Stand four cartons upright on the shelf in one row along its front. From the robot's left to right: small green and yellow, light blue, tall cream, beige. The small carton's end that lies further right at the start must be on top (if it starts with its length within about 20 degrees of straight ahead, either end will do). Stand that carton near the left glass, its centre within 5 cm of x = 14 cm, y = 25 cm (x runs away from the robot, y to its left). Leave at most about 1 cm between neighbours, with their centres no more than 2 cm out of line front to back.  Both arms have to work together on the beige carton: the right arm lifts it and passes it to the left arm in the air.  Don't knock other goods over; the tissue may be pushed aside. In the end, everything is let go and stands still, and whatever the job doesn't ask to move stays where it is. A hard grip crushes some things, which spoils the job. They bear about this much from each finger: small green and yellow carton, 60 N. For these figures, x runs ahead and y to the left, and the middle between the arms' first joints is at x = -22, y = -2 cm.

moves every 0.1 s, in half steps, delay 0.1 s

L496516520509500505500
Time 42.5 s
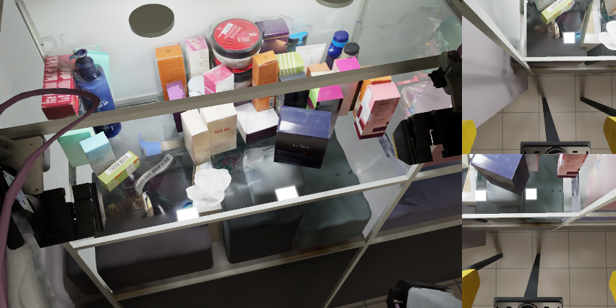C557 R578636341490586550598499521094 L442631314490590543599504513095

L491532539517498510500
L492552553523500513500
L492552566527500513500
L490544569529500513500
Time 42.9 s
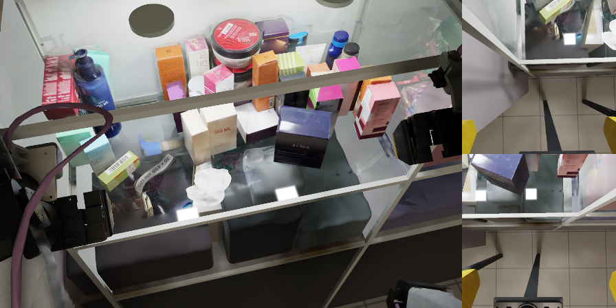C557 R578636341490586550598499521094 L443640317490588546599506511095

L489540573529500511500
L491540575529502511500
L493544578527504511500
L493524562523502511500
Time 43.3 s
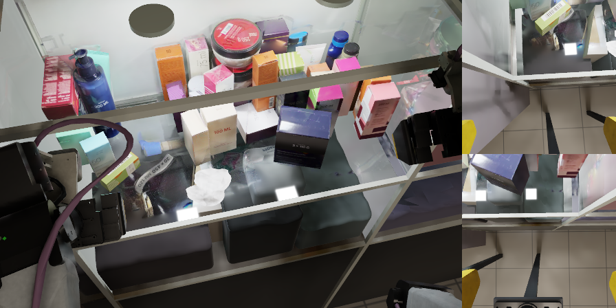C557 R578636341490586550598499521094 L444652324489585552599508508095

L492522564521502509500
L494526570519504508500
L497546574515506506500
L497538562513506506500
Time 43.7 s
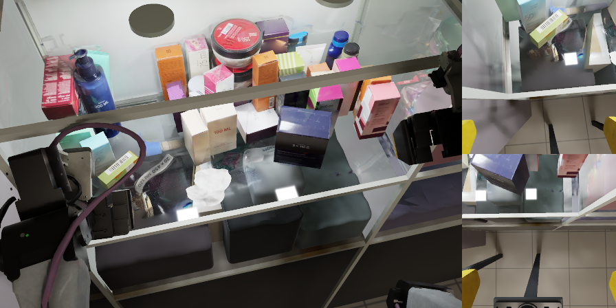C557 R578636341490586550598499521094 L445659332489582557599510505095

L496536564513506506500
L498534570515508508500
L501546577513512508500
L498538564513510508500
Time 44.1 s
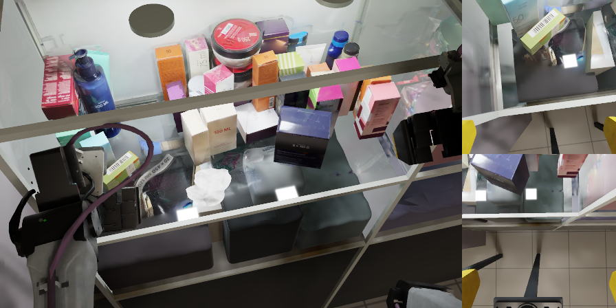C557 R578636341490586550598499521094 L445669339491582557599511501095

L496534564511510507500
L498534568511512505500
L501548575507516505500
L501536557508512503500
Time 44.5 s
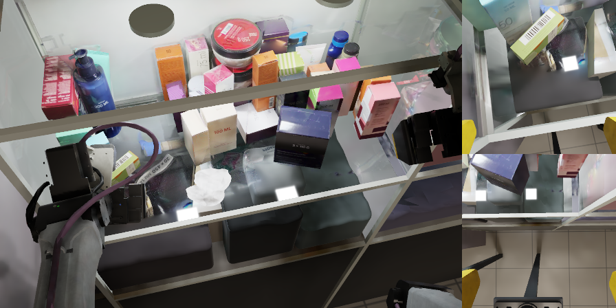C557 R578636341490586550598499521094 L445679347492582557599512497095

L497526556508512503500
L491514557510512501500
L489514559510512501500
L489506559510510501500
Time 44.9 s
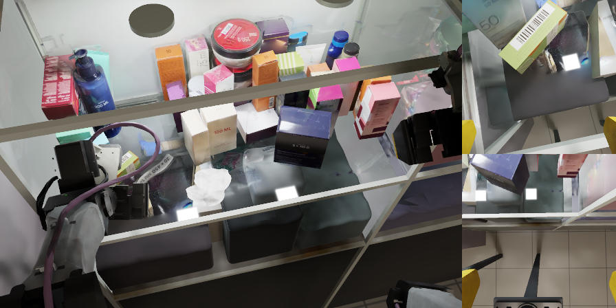C557 R578636341490586550598499521094 L445688353495584554599511492095

L487492557514508502500
L486488549512508501500
L489490541510506501500
L492494533508506501500
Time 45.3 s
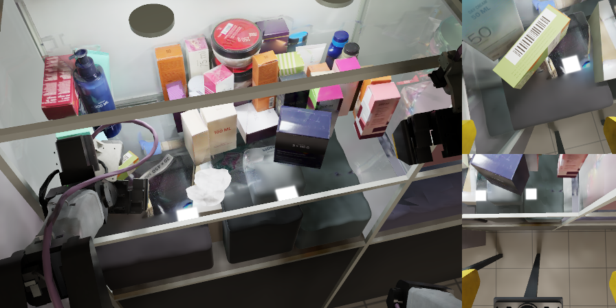C557 R578636341490586550598499521094 L444691358496584554599511489095

L494498532508506499500
L494498530506506499500
L492498531506506499500
L492492529508506501500
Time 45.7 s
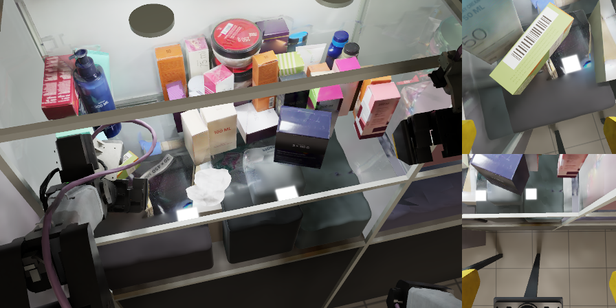C557 R578636341490586550598499521094 L443693359498585553599510488095

L495488526508504501500
L495486522508504501500
L495484522508504499500
L495486522508504499500
L496486520508502499500
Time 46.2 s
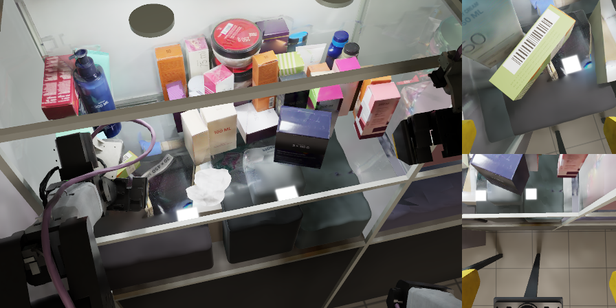C557 R578636341490586550598499521094 L443693360498584553599510487095

L498488516506502501500
L499492510
L499496506
hold
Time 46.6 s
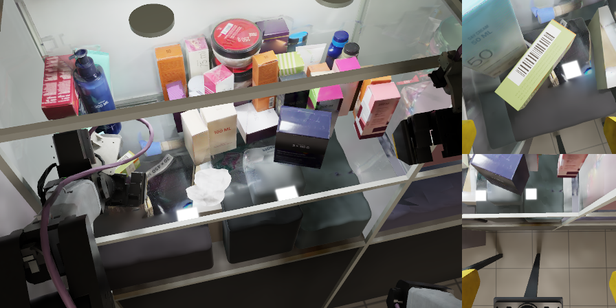C557 R578636341490586550598499521094 L442692362499583556598511486095

hold
hold
L500512516504500500500
L502524534506498501500
L502522530
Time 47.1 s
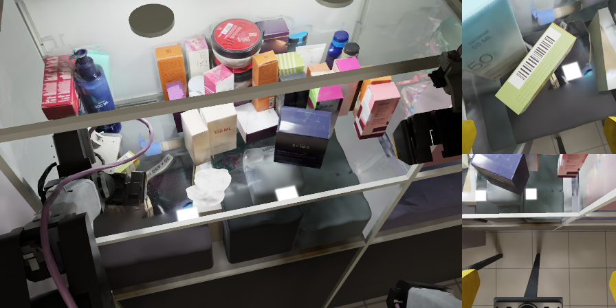C557 R578636341490586550598499521094 L442693364499583556598511486095

L502524530
L504518531
L505522529
L505524523500498500500
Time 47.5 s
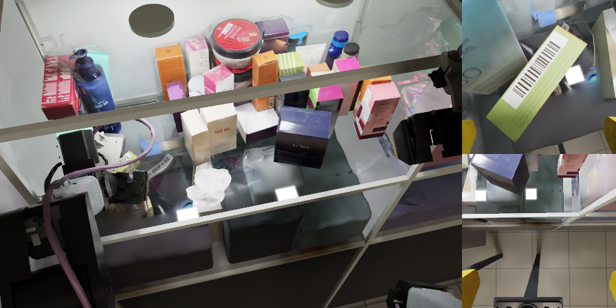C557 R578636341490586550598499521094 L442698367499582557598511486095

L504518517
L502508514
L503506508
L504504504
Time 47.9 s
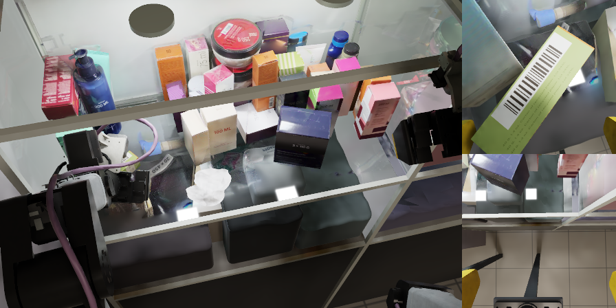C557 R578636341490586550598499521094 L442701370500582557598511485095

L504506502498496500500
L504506500
L510504499498494500494
L515502496498494500494
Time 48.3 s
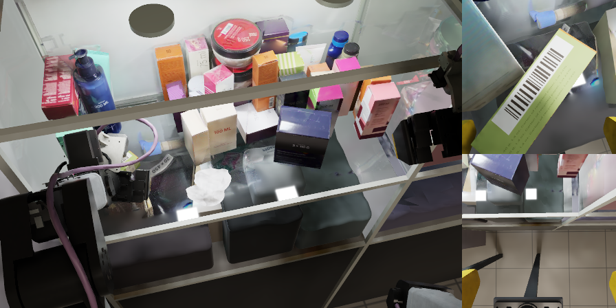C557 R578636341490586550598499521094 L442702370499582557598511485093

L517502492498494500488
L515502492498496502488
L513502493498496502488
L511502491498498502488
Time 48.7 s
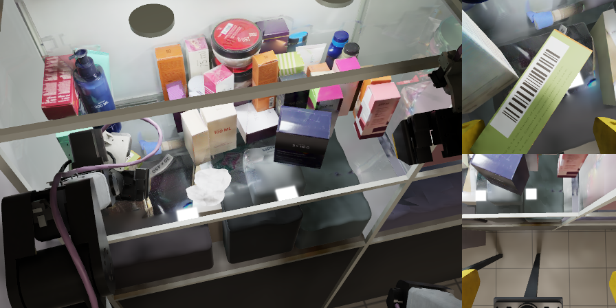C557 R578636341490586550598499521094 L444702371499582557598511485078

L507502491498496500488
L505502491498496500488
L505502491498496500488
L505502491498496500488
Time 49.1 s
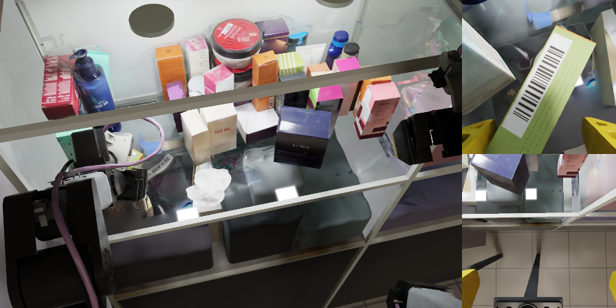C557 R578636341490586550598499521094 L444702371499582557598511485060

L505502491498496500488
L503500490500498500488
L501498494500498500488
L500494498502500502488
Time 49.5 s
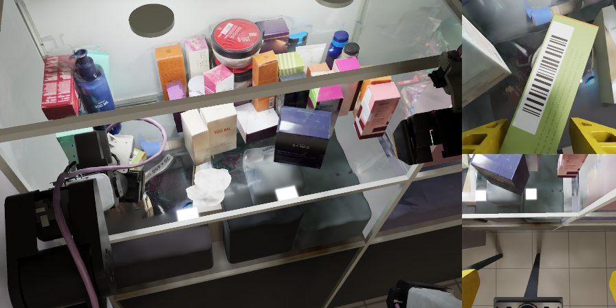C557 R578636341490586550598499521094 L445703370499583556598511486041

L500494502502500502488
L500496502502500500488
L500496502502500500489
L498496502502500500490
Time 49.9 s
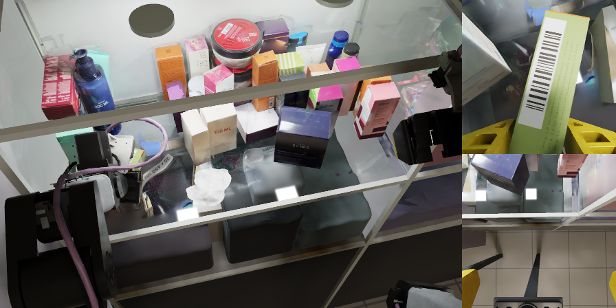C557 R578636341490586550598499521094 L445702369498583556598511487033

L498498502502500500492
L498498502500500500494
L500498502500500500494
L498498502500500500504
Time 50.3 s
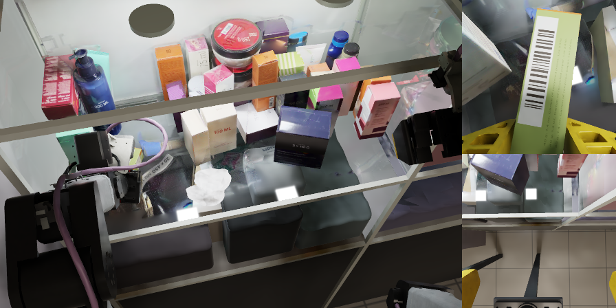C557 R578636341490586550598499521094 L445702369498583556598511487031

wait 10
L509496493498502500500
L516492482496504500500
L522488470496518500500
L529488463498534500500
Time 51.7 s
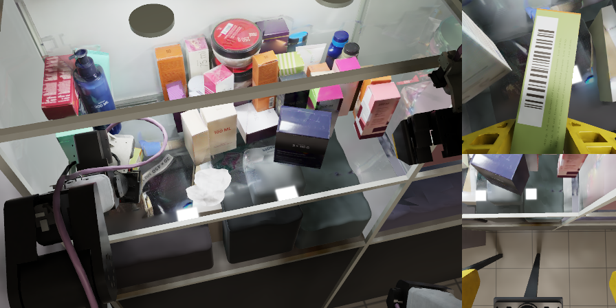C557 R578636341490586550598499521094 L446701369499583556598511486031

L536498452496548498500
L544510439494556497500
L542516431494560497500
L545516429494564497500
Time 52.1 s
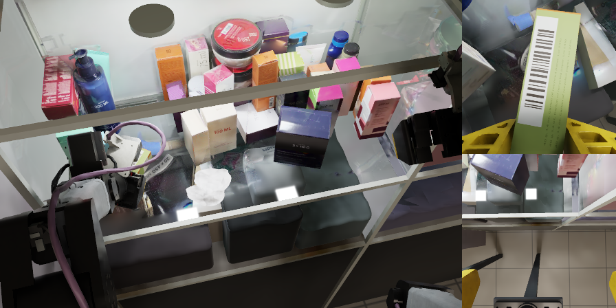C557 R578636341490586550598499521094 L449697364509582557594512467031

L546514431496564498500
L546516433496564496500
L544520439496564496500
L538522448496562496500
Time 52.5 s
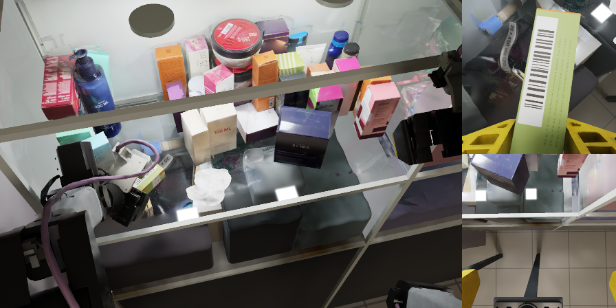C557 R578636341490586550598499521094 L454697357523582552581513442031

L533524458497552494500
L528524469497544494500
L521530478495528491500
L516534480493514491500
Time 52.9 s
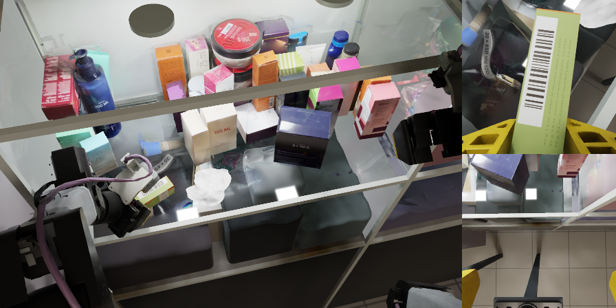C557 R578636341490586550598499521094 L456698352533583546565514426031

L514530484493506491500
L514524484495504491500
L514522486495504491534
L514522484495504491534
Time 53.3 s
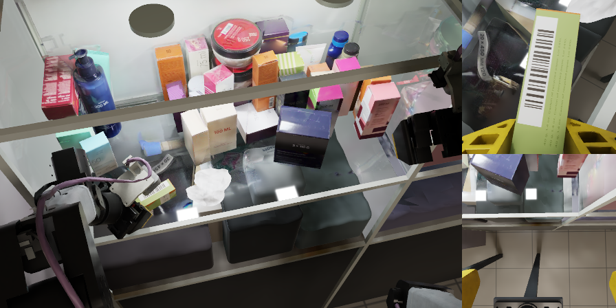C557 R578636341490586550598499521094 L456700352534583545563515424037

L514522482493504491520
L515524480493504491500
L512522481493504491500
L508516485493502493500
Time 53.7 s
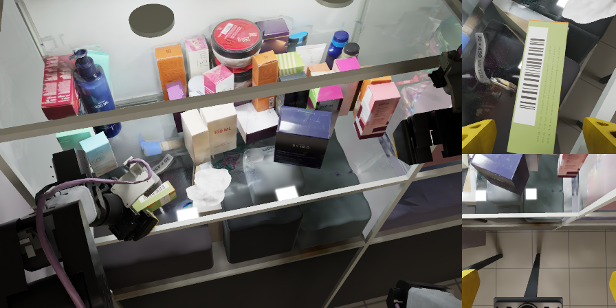C557 R578636341490586550598499521094 L457701351537582544563513423064

L498488486496500500500
L490466481496500504500
L484456478490500519500
L480450482484500536500
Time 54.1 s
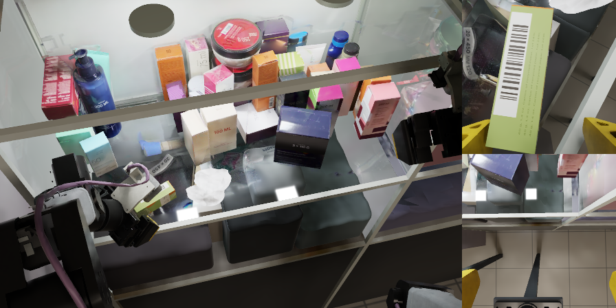C557 R578636341490586550598499521094 L458701348538583540562509422064

L484452496480498550500
L490458501475496555500
L500476502471494557500
L502488504469490559500
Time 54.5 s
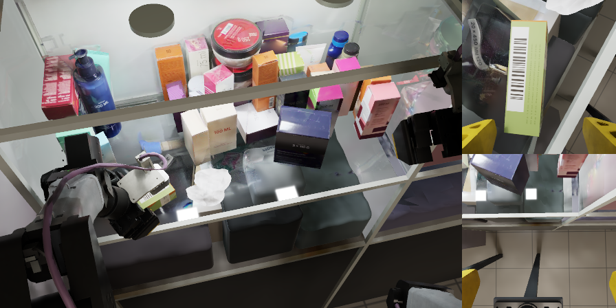C557 R578636341490586550598499521094 L459695349523592533557515419064

L509496509471492559500
L509502509473490555500
L497500506481490544500
L493494505485488541500
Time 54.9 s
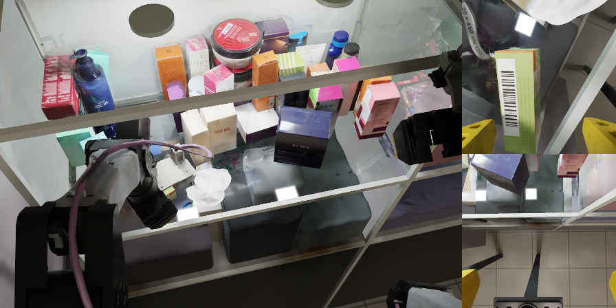C557 R578636341490586550598499521094 L465696352502598520549517415064

L493490507487490539500
L497490510490492537500
L499490506490494533500
L496492504492494529500
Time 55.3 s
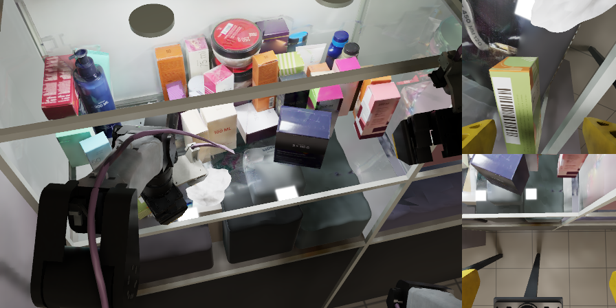C557 R578636341490586550598499521094 L468697353487598513547518413064

L493492505495494528500
L495492505495496526500
L499492508495498526500
L495488507497496522500
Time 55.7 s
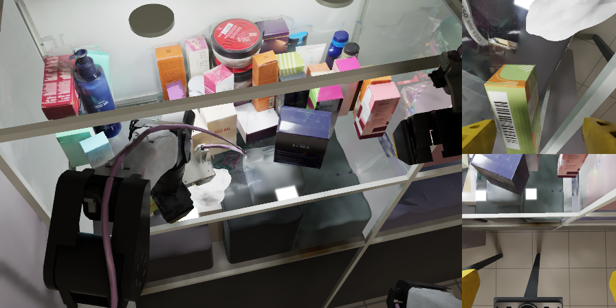C557 R578636341490586550598499521094 L470698354480597510545518412064

L491488505500496518500
L488486503502494514500
L488486503503496512500
L490486503503496510500
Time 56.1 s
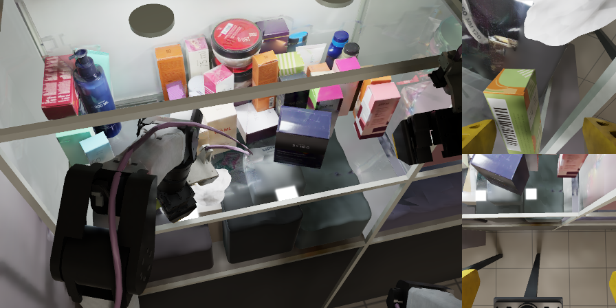C557 R578636341490586550598499521094 L470698355477597509544519412064

L490486503503496510500
L492486503503496510500
L496488504501498506500
L498492504
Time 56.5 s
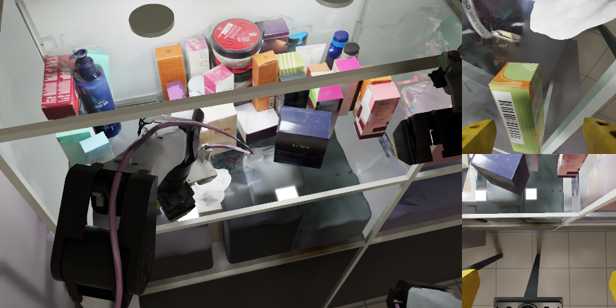C557 R578636341490586550598499521094 L469697355473596509544521413064

L498498500
hold
hold
hold
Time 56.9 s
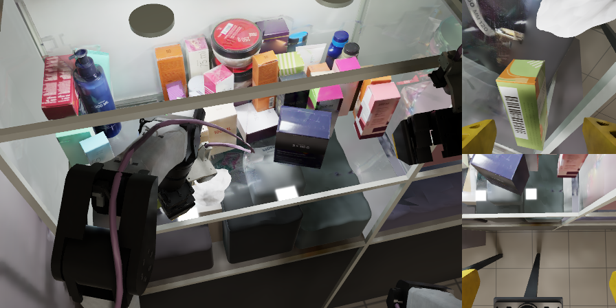C557 R578636341490586550598499521094 L469696355472595509544522413064

hold
L489500507505492513500
L478498516509482527500
L480500516509484525500
L484508512508488519500
L487512507505492511500
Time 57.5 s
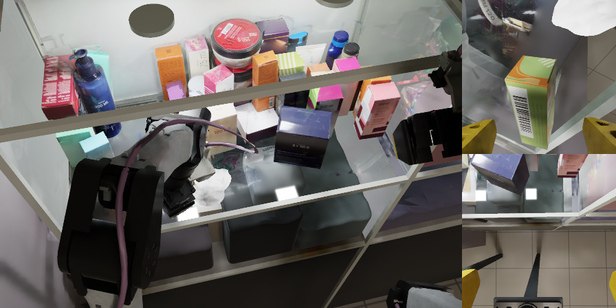C557 R578636341490586550598499521094 L467697357463592509547527416064

L489516507505496507500
L492520503
L492522503
L490524503
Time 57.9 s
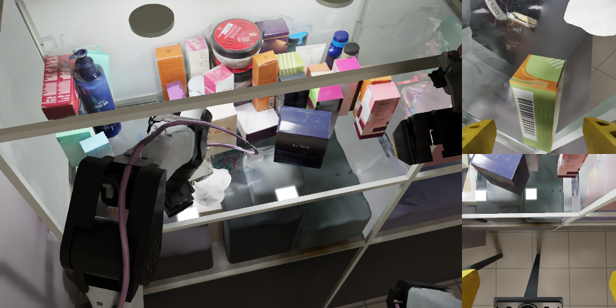C557 R578636341490586550598499521094 L466698357460591510548530417064

L489526505
L490522503
L490518499
L490512497498500502500
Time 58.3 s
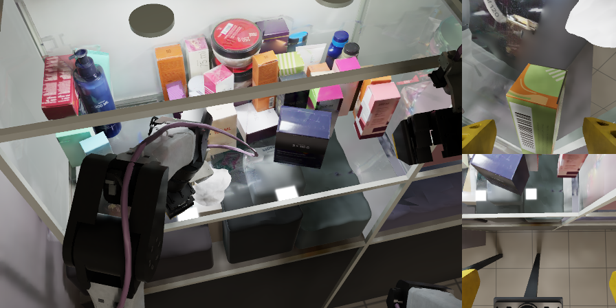C557 R578636341490586550598499521094 L466701358460591511548531418064

L491510495
L490510497
L490510497
L492508497
L494506497
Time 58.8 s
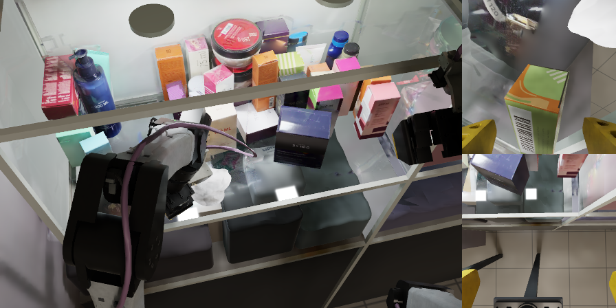C557 R578636341490586550598499521094 L466701358459591510548531418064

hold
hold
hold
hold
